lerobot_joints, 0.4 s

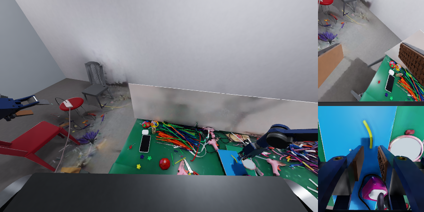R joints -49 5 -115 -102 -36 -142, 293 -570 93, -1 0 -100, 7 -100 0, 21. L joints -70 -92 -152 100 -105 157, 336 525 511, 77 1 -64, 34 -85 41, 75. Torso joints 149. Base. Camera 16 -1 822, 74 0 -68, 1 -100 1
{"right_j1.pos": -49.0, "right_j2.pos": 4.6, "right_j3.pos": -114.9, "right_j4.pos": -102.0, "right_j5.pos": -36.1, "right_j6.pos": -142.0, "right_grip.pos": 28, "left_j1.pos": -70.0, "left_j2.pos": -91.8, "left_j3.pos": -151.6, "left_j4.pos": 99.8, "left_j5.pos": -104.7, "left_j6.pos": 157.2, "left_grip.pos": 100, "t1.pos": 149.0, "forward.pos": 0.0, "left.pos": 0.0, "turn_left.pos": 0.0}

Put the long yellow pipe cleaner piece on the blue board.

{"right_j1.pos": -47.1, "right_j2.pos": 1.0, "right_j3.pos": -117.8, "right_j4.pos": -100.2, "right_j5.pos": -37.2, "right_j6.pos": -143.3, "right_grip.pos": 34, "left_j1.pos": -70.0, "left_j2.pos": -91.8, "left_j3.pos": -151.6, "left_j4.pos": 99.8, "left_j5.pos": -104.7, "left_j6.pos": 157.2, "left_grip.pos": 100, "t1.pos": 149.0, "forward.pos": 0.0, "left.pos": 0.0, "turn_left.pos": 0.0}
